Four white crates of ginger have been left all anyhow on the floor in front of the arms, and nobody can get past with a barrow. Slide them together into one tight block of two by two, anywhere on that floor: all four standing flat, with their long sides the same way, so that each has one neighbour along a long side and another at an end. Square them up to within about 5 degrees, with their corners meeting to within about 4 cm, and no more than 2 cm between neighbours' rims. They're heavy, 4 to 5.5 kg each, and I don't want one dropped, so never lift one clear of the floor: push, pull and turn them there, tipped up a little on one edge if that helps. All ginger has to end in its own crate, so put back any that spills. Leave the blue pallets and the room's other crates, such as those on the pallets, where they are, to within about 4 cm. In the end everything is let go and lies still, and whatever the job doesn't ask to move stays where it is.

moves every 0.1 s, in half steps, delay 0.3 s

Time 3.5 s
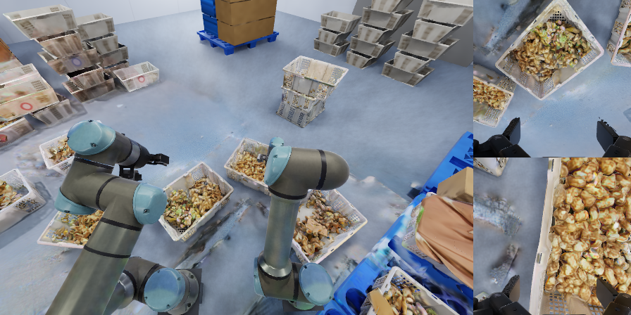C551 R548753413498600503537498593088 L421637353497589545400498497087

R485530493499510497500
R491518495500506500500
R497510497
R498504499
hold
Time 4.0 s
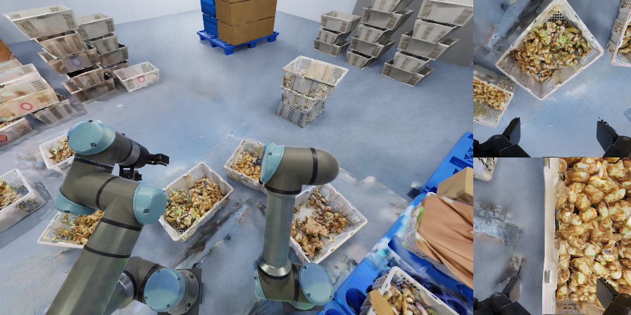C551 R544762412500600500547500588088 L421637353497589545400498497087

hold
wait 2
R499512497500500500460
R497524495500500500460
R496532492500500500460
R498524493500500500469
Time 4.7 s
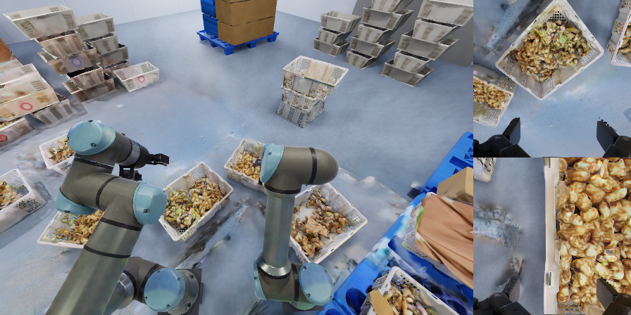C551 R543763411500600500548500588087 L421637353497589545400498497087

R499518496500500500484
R499516497500500500494
R499516497
R500512500
R500510500
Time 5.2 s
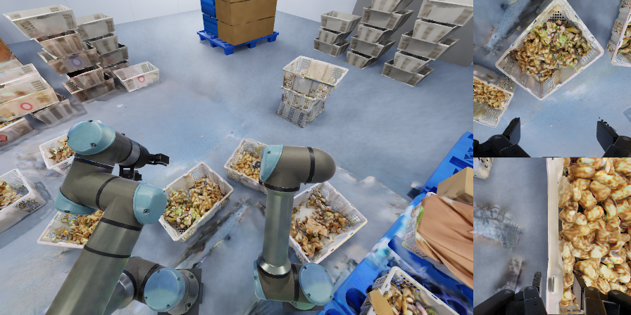C551 R543768411500600500548500588040 L421637353497589545400498497087

R500512500
R500512500
R500512500
R499510502
R499510502
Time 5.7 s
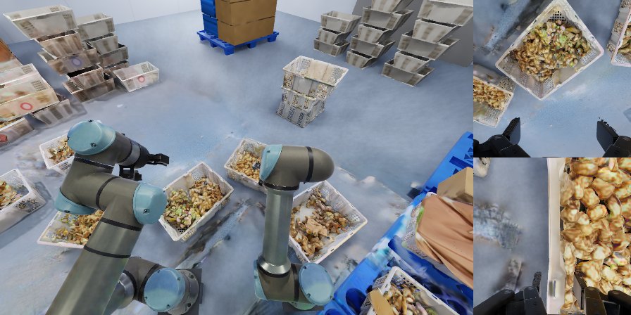C551 R543771410500600500548500588040 L421637353497589545400498497087

R499510502
R500510500
R500512500
R500514500
R500516500
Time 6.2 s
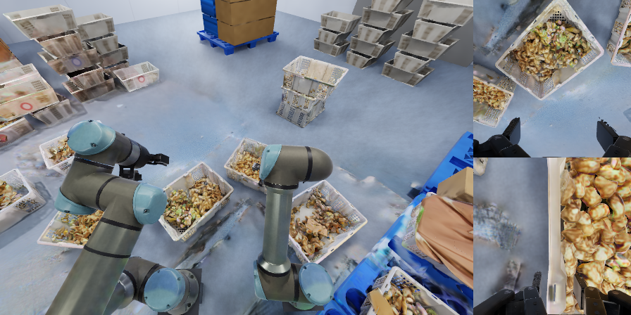C551 R543774410500600500548500588040 L421637353497589545400498497087

R499516502
R499516502500500500494
R500516500500500500494
R500512500500500500495
R500510500
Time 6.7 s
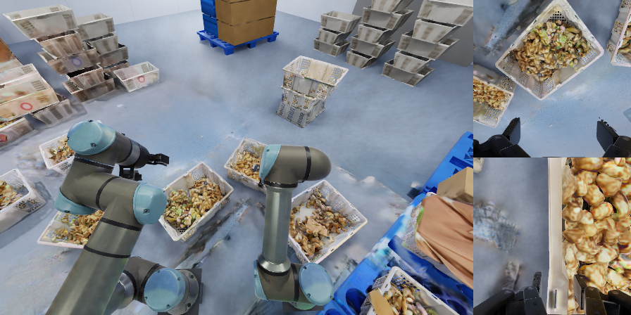C551 R543777410500600500548500588040 L421637353497589545400498497087

R500512500
R500508500500500500492
R499504502500500500492
R499500502500500500492
hold
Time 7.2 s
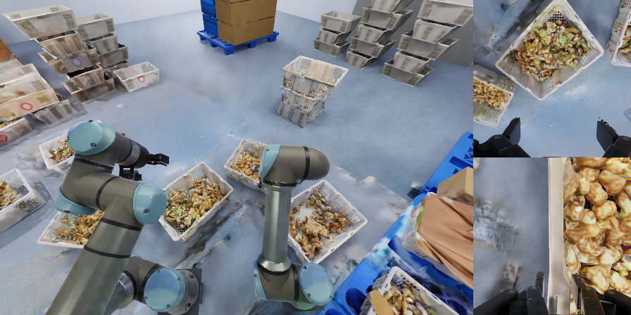C551 R543780410500600500548500588034 L421637353497589545400498497087

hold
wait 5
R500498500500500500494
R500498500500500500494
R500496500500500500487
R500494500500500500493
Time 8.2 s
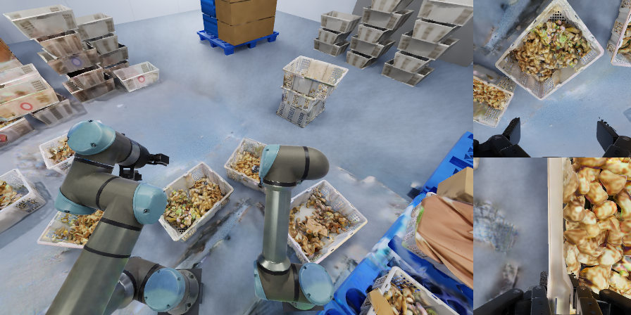C551 R543780410500600500548500588026 L421637353497589545400498497087

R500490500500500500487
R500500500500500500491
R500500500500500500491
R499500502500500500491
R499510502
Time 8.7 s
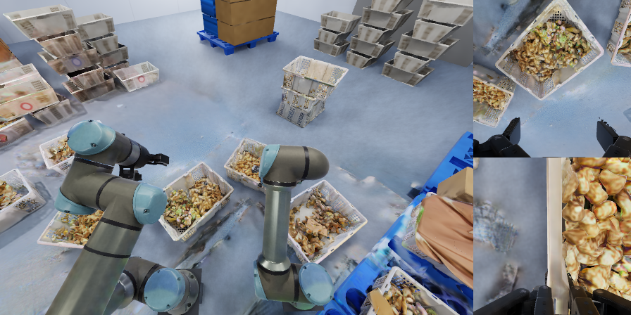C551 R543780410500600500548500588016 L421637353497589545400498497087

R499510502500500500522
R500500500500500500522
R500500500500500500522
R499494496500500500511
hold
hold
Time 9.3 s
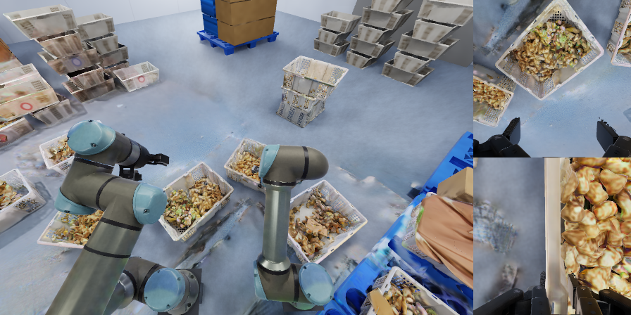C551 R543781410500600500548500588032 L421637353497589545400498497087

R501474503
R501450503
R502434501
R500436500
R500436500
